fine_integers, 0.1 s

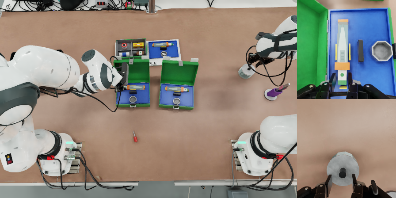R 457 -595 103, 0 0 -100, -18 -98 0, 41. L 340 182 59, 1 -31 -95, -100 0 -1, 27. Camera -99 25 1034, 35 1 -94, 0 -100 -1
45686,-59516,10348,-31272,2865,34,4143,34001,18203,5895,20557,-20564,3277,2711

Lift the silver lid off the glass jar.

45705,-59519,9478,-31268,2869,32,3714,33984,18207,5888,20561,-20564,3263,2759
